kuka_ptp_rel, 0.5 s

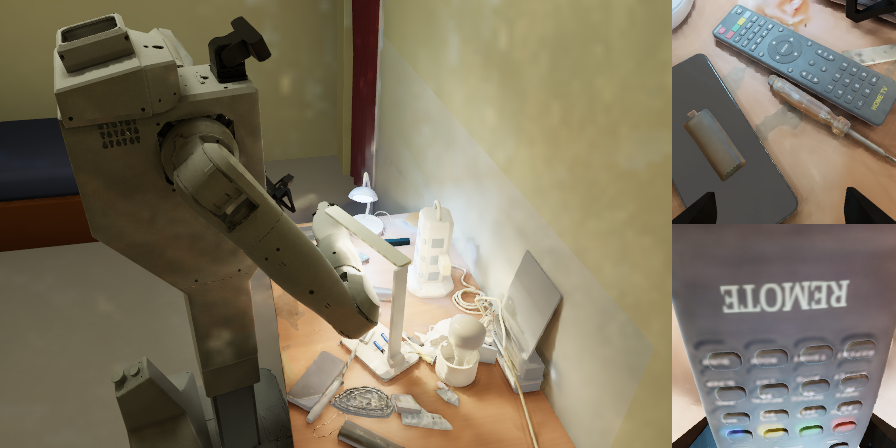R joints -37 -22 81 100 68 32 77, 396 98 18, 20 6 -98, -34 94 -1, 63. L joints -6 95 -53 -127 54 -2 -6, 304 308 110, 50 -49 -72, -71 -71 -1, 57. Camera -140 -1201 1141, 31 77 -56, 93 -37 0

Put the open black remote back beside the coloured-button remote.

R: PTP_REL {A1 0.86, A2 -2.45, A3 -2.88, A4 4.11, A5 -2.35, A6 -5.28, A7 4.54}
R: GRIP(63.9)
L: GRIP(57.8)
